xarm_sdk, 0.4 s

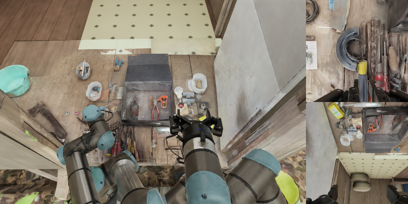R 146 -164 566, 86 -10 -50, 9 100 -5, 87. L 243 233 90, 0 0 -100, 3 -100 0, 22. Camera -145 -39 1086, 54 1 -84, 0 -100 -1
right.set_servo_cartesian([146.0, -163.8, 566.1, -174.5, 60.0, 179.8])
right.set_gripper_position(847)
left.set_servo_cartesian([243.1, 233.0, 89.8, -179.8, 0.0, 1.4])
left.set_gripper_position(215)

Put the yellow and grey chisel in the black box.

left.set_servo_cartesian([241.8, 233.2, 86.7, -179.9, 0.0, 1.4])
left.set_gripper_position(211)
